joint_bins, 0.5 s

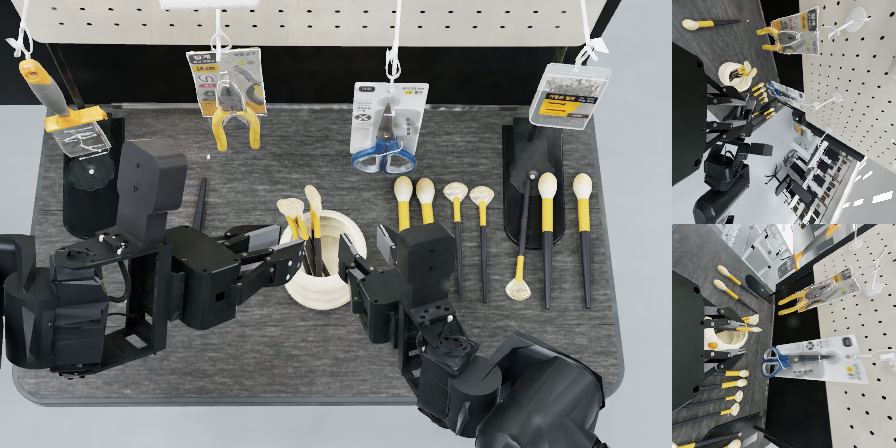R joints -18 -30 46 -107 -55 26 -32, 513 -23 184, 80 38 -46, 35 -92 -16, 35. L joints -34 53 -36 -124 107 46 29, 442 60 346, 50 -67 -54, -56 -73 39, 26. Camera 132 -9 1143, 39 2 -92, 5 -100 0

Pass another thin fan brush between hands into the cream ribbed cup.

133 110 112 114 101 151 106 44 124 120 123 135 123 131 128 62
